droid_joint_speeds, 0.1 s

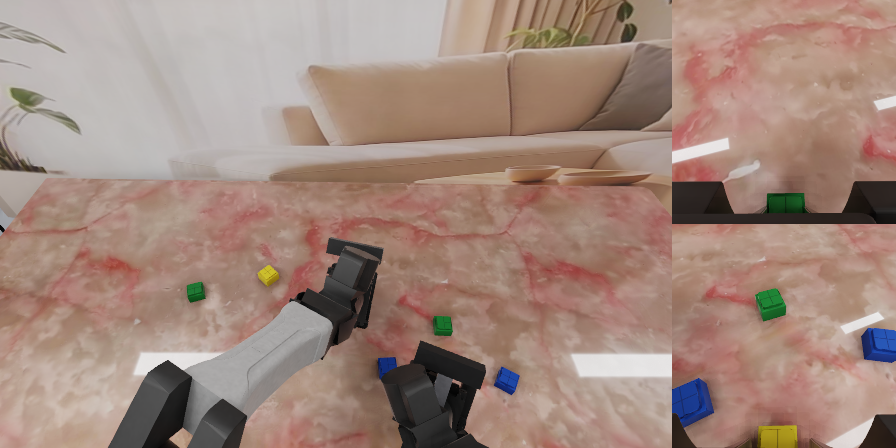R joints 23 85 35 -2 34 35, 316 -167 16, 69 -31 -65, -40 -92 1, 49. L joints -31 127 95 -14 -13 -11, 492 -38 33, 70 -16 -70, -25 -97 -2, 28. Camera 92 -17 709, 68 1 -73, 1 -100 0

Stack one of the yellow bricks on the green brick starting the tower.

[0.00, 0.01, -0.01, 0.01, 0.01, 0.00, 0.33, 0.48, -0.25, -0.22, 0.05, 1.10, 0.99, 0.77]
